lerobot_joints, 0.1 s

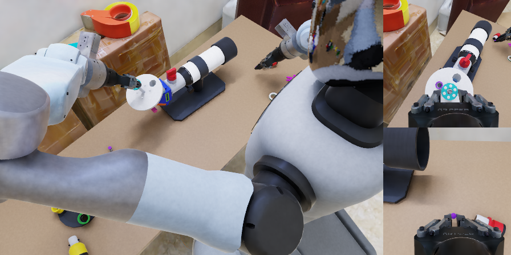R joints -134 8 66 118 91 -22 24, 370 -410 507, 50 2 -86, 3 -100 0, 11. L joints 111 57 -61 -95 -102 17 33, 510 59 700, 11 -59 -80, -91 -39 17, 34. Camera -15 357 1415, 36 -37 -86, -72 -70 0
{"right_j1.pos": -133.6, "right_j2.pos": 7.9, "right_j3.pos": 66.0, "right_j4.pos": 118.1, "right_j5.pos": 91.5, "right_j6.pos": -22.1, "right_j7.pos": 23.8, "right_grip.pos": 10, "left_j1.pos": 111.2, "left_j2.pos": 56.6, "left_j3.pos": -60.6, "left_j4.pos": -95.0, "left_j5.pos": -102.3, "left_j6.pos": 17.1, "left_j7.pos": 32.8, "left_grip.pos": 33}

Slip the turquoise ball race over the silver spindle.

{"right_j1.pos": -133.6, "right_j2.pos": 7.9, "right_j3.pos": 66.0, "right_j4.pos": 118.1, "right_j5.pos": 91.5, "right_j6.pos": -22.1, "right_j7.pos": 23.8, "right_grip.pos": 0, "left_j1.pos": 111.6, "left_j2.pos": 56.9, "left_j3.pos": -60.7, "left_j4.pos": -95.0, "left_j5.pos": -102.3, "left_j6.pos": 16.9, "left_j7.pos": 32.5, "left_grip.pos": 0}
